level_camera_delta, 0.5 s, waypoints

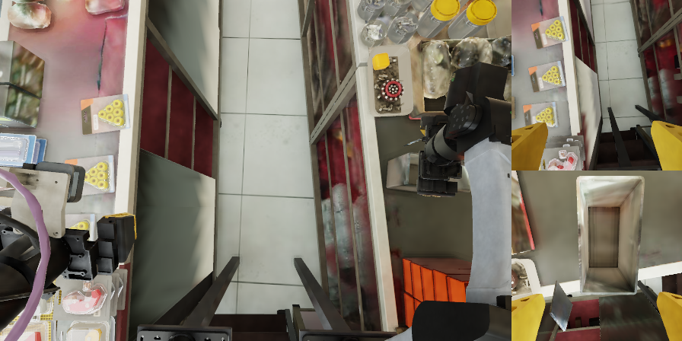R 328 591 94, 27 96 -4, -11 -1 -99, 93. L -245 400 -12, 0 90 44, 99 4 -10, 87. Camera 697, -4 99 13, 100 4 0

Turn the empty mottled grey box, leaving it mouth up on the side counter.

R533561492502499503500 L399612555465565526499
